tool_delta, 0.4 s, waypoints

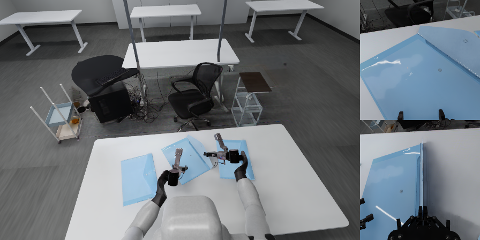R 164 1111 742, -59 62 51, 80 40 44, 1. L -23 1141 655, 15 70 70, 98 -2 -18, 71. Camera 1161, -2 71 70, 100 2 0

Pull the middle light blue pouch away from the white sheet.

R500498495507507526499 L510478471487501482500
